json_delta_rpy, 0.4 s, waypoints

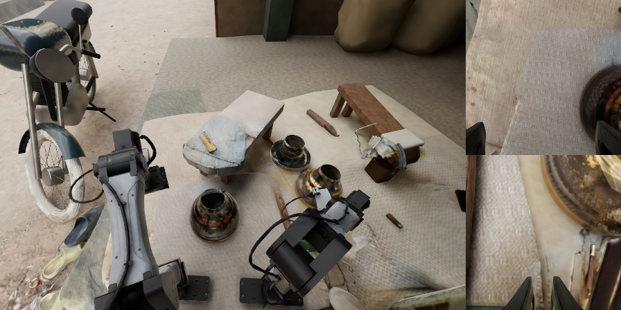R 243 -328 81, 50 6 -87, 21 -98 5, 15. L 220 247 266, 37 20 -91, 40 -91 -3, 79. Camera -120 -28 802, 67 3 -74, 5 -100 1

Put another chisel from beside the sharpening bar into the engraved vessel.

{"right": {"position": {"x": -5.5, "y": -67.3, "z": -47.7}, "rotation": {"roll": 4.8, "pitch": -8.7, "yaw": -9.7}}, "left": {"position": {"x": -0.1, "y": 0.0, "z": 0.0}, "rotation": {"roll": 0.0, "pitch": 0.1, "yaw": -0.1}}}
